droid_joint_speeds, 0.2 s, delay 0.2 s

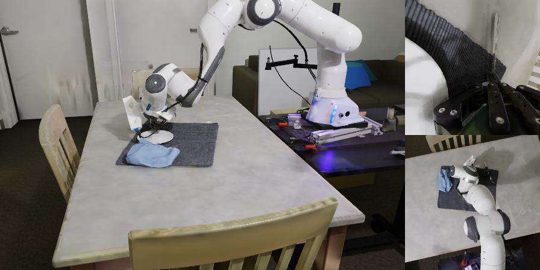R joints -10 60 13 -77 -71 117 -149, 714 -177 20, 5 -74 -67, 16 -66 73, 2. Camera 771 1168 505, -19 -91 -38, -98 21 0

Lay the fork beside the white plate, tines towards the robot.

[0.01, 0.00, 0.00, -0.02, -0.01, 0.00, 0.00, 0.98]
